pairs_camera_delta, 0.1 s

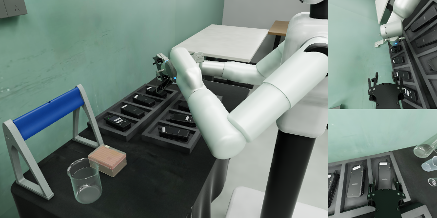R -23 -106 1386, -54 39 75, 64 -38 66, 65. L -24 -168 1075, -30 -10 95, 35 91 21, 52. Camera 650, 0 -87 -50

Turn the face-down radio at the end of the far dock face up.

R: position x=-5 y=+8 z=+9 rotation rx=+0.0 ry=-0.1 rz=-0.1 grip=-1 | L: position x=+0 y=+0 z=+0 grip=-1
